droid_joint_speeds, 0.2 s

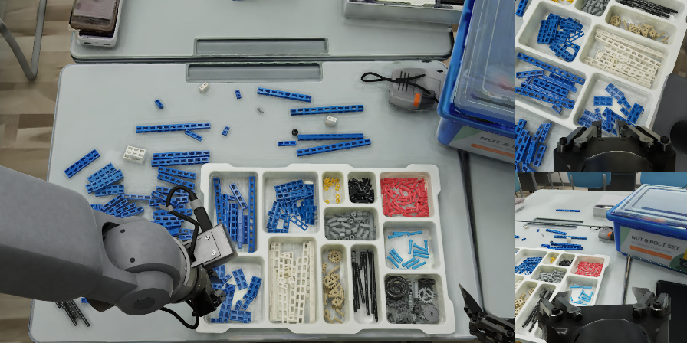R joints -124 68 69 137 31 -27 -25, 302 -317 138, 79 22 -56, 26 -97 -2, 88. L joints -51 -63 117 -125 -105 21 -18, 313 58 38, 11 -25 -96, -92 -39 0, 19. Camera 111 2 997, 38 0 -93, 0 -100 0

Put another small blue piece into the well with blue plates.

[0.00, 0.00, 0.00, 0.00, 0.00, 0.00, 0.00, 0.00, -0.29, 0.11, 0.03, -0.08, -0.12, 0.23, 0.14, 0.78]
